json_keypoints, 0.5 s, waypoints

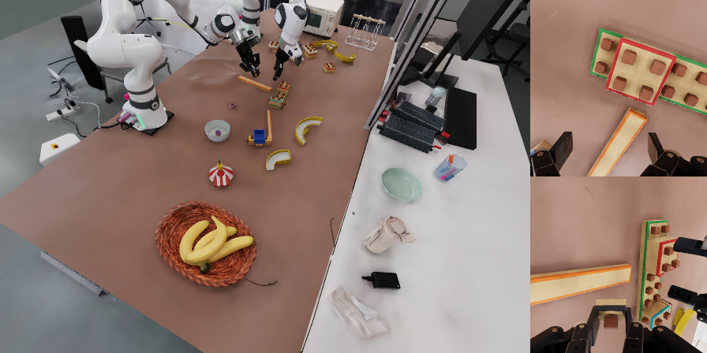R 300 3 85, 66 -19 -72, 75 9 66, 30. L 402 42 91, -26 3 -96, 38 -92 -14, 82. Camera 851 -1151 851, -20 55 -81, 90 43 7
{"right": {"points": [220.4, 25.7, 172.4, 281.1, 0.8, 68.8, 318.8, 5.2, 102.1]}, "left": {"points": [433.0, 37.6, 207.2, 420.9, -4.8, 84.6, 382.4, 88.1, 98.3]}}

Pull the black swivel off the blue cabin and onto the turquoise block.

{"right": {"points": [268.2, -42.6, 168.6, 343.5, -50.0, 74.9, 355.8, -59.8, 87.7]}, "left": {"points": [465.1, 22.9, 216.8, 490.9, -17.4, 95.5, 406.8, 40.0, 101.4]}}
